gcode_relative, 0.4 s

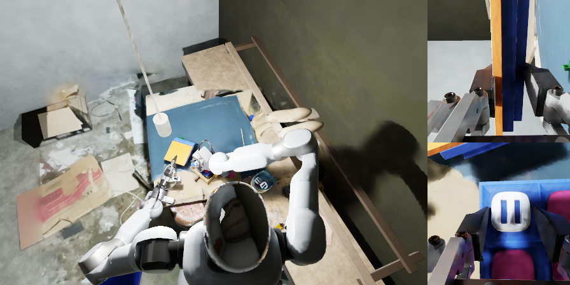R 480 126 128, 41 36 -84, 72 -69 5, 45. L 506 247 147, 93 -37 5, 4 -2 -100, 27. Camera -86 40 1342, 50 0 -87, -3 -100 -2

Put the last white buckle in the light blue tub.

T1 G91 G1 X-0.3 Y-0.7 Z-2.3 A0.1 B0.4 C0.1 S0.0
T2 G91 G1 X0.0 Y0.0 Z0.0 A0.0 B0.0 C0.0 S0.0
